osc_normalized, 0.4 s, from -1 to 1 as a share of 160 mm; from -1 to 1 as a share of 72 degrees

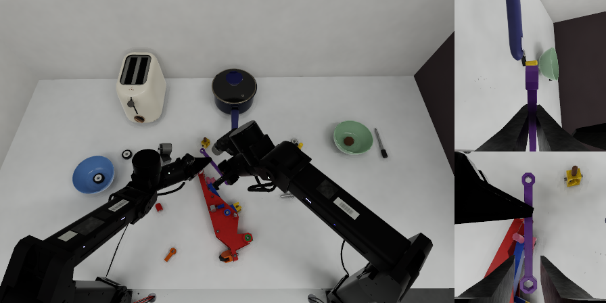R 325 10 164, 29 49 -82, 68 -71 -19, 21. L 358 59 134, 48 -83 -28, -6 -35 94, 6. Camera 56 -1 805, 44 1 -90, 0 -100 -1

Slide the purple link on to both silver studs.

[0.000, 0.000, 0.000, 0.000, 0.000, 0.000, 0.52, -0.003, 0.000, 0.000, -0.002, -0.002, 0.000, 1.00]
